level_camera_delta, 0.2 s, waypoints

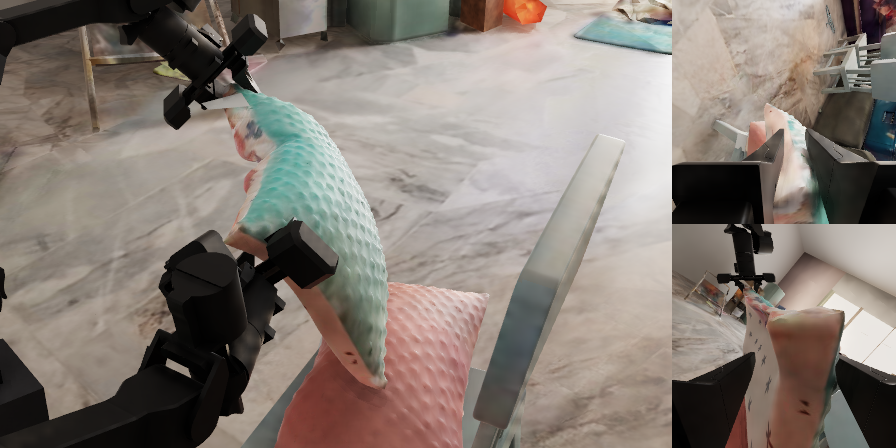R -69 510 902, 19 -15 97, 72 -65 -24, 66. L -117 512 1309, 69 70 18, 71 -71 1, 17. Camera 791, 0 47 88, 100 0 0

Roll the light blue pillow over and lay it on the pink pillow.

R498499499503496520495 L493492495498504504494
